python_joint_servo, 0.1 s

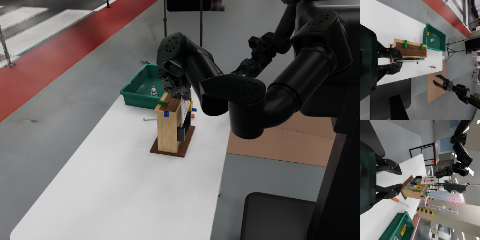R joints 9 -95 56 -115 -42 -43 6, 273 -211 173, 49 80 -33, 85 -53 0, 32. L joints -66 59 -61 -122 40 50 -52, 412 79 254, 2 -63 -77, -100 -2 0, 5. Camera 152 1109 837, 21 -82 -54, -97 -25 0
right.servo_j([0.156, -1.652, 0.971, -2.007, -0.740, -0.759, 0.108])
right.gripper.move(0.032)
left.servo_j([-1.153, 1.022, -1.070, -2.122, 0.690, 0.873, -0.908])
left.gripper.move(0.005)

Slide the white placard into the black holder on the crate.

left.servo_j([-1.125, 1.027, -1.081, -2.107, 0.677, 0.847, -0.897])
left.gripper.move(0.000)
